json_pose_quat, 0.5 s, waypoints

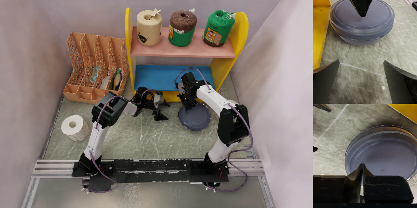R 310 -196 90, 21 10 -97, 43 -90 0, 0. L 320 -93 50, -14 -98 -14, -99 14 2, 90. Camera -175 24 944, 52 -5 -85, -2 -100 4
{"right": {"position": [0.310, -0.196, 0.090], "rotation": [0.025, -0.968, -0.220, -0.116], "gripper": 0.000}, "left": {"position": [0.320, -0.093, 0.050], "rotation": [0.502, 0.499, -0.565, 0.425], "gripper": 0.090}}

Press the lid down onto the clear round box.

{"right": {"position": [0.309, -0.199, 0.072], "rotation": [0.028, -0.969, -0.220, -0.106]}}
